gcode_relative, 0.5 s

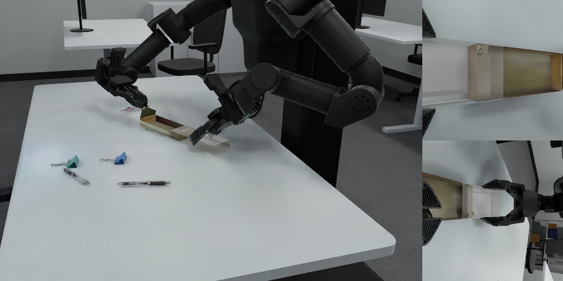R 347 -215 87, -47 83 -31, 87 50 2, 11. L 194 -6 18, 36 -61 -70, -87 -50 -1, 77. Camera 565 1285 540, -28 -89 -37, -95 30 1

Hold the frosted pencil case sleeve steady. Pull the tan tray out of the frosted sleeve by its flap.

T1 G91 G1 X2.9 Y-4.4 Z0.0 A0.0 B0.0 C0.0 S0.0
T2 G91 G1 X0.0 Y0.4 Z0.0 A0.0 B0.0 C0.0 S66.0
